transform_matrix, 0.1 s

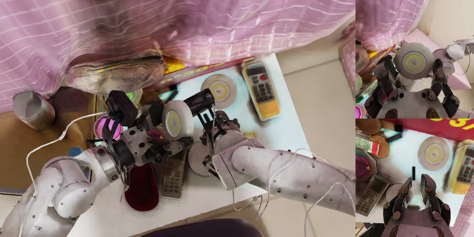R 414 -146 46, 54 6 -84, 27 -96 11, 22. L 389 -50 263, 33 -93 -13, -79 -36 50, 95. Camera 186 -8 1288, 20 -4 -98, -21 -98 0
right matrix: 0.797 0.269 0.541 0.414 0.283 -0.957 0.060 -0.146 0.534 0.105 -0.839 0.046; gripper: 0.022
left matrix: 0.510 -0.793 0.335 0.389 0.061 -0.355 -0.933 -0.050 0.858 0.496 -0.133 0.263; gripper: 0.095

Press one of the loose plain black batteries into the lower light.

right matrix: 0.803 0.264 0.535 0.414 0.275 -0.959 0.061 -0.139 0.529 0.098 -0.843 0.040; gripper: 0.021
left matrix: 0.606 -0.720 0.337 0.390 0.114 -0.340 -0.934 -0.050 0.787 0.605 -0.124 0.265; gripper: 0.055
